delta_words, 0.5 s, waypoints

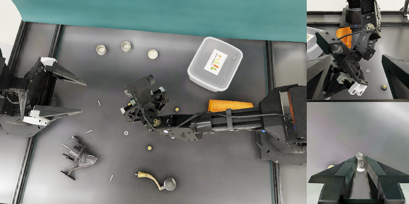R -58 660 205, -36 68 64, 87 0 49, 6. L -182 437 134, 99 11 -10, -10 -1 -99, 61. Camera 722, -1 96 26, 100 1 0

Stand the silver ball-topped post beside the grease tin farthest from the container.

R left 129 down 10 away 128 tipaway 7 ccw 12 tipleft 6 close 6 L right 0 tipaway 0
